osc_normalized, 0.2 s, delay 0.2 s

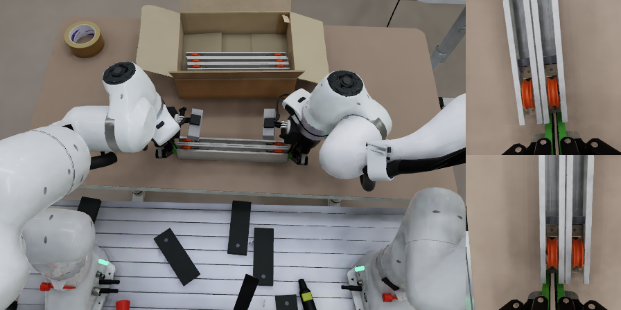R 289 -154 34, 1 18 -98, 100 -1 1, 7. L 292 171 37, -1 -18 -98, -100 1 0, 6. Camera -196 -9 1026, 43 1 -90, 4 -100 0

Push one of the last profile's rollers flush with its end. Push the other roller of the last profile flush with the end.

[0.023, -0.155, 0.092, 0.040, 0.000, -0.072, -0.16, 0.001, 0.063, 0.103, 0.006, 0.001, 0.004, -0.16]
